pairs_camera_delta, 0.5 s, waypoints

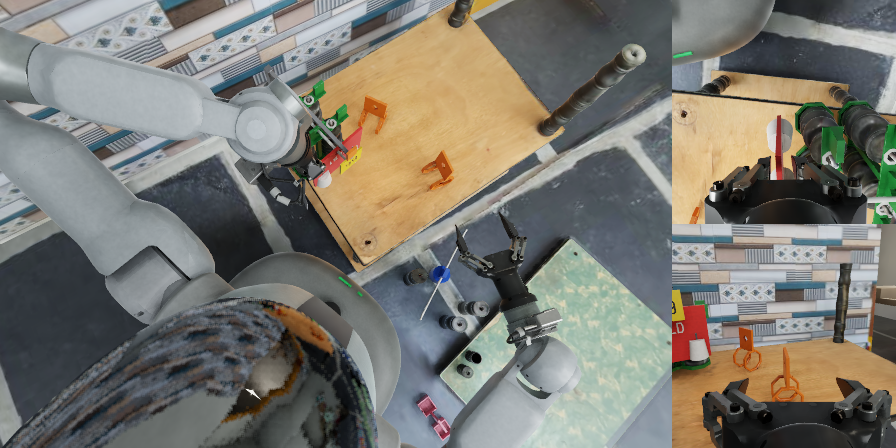R 300 -8 778, -28 -89 37, 96 -28 7, 97. L -40 -119 766, 20 3 98, -64 -75 16, 22. Camera 1257, 0 -21 -98

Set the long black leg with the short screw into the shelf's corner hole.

R: position x=+0 y=+9 z=+12 rotation rx=+0.0 ry=+0.1 rz=+0.0 | L: position x=-4 y=-1 z=-14 rotation rx=+0.0 ry=-0.3 rz=-0.3 grip=+2
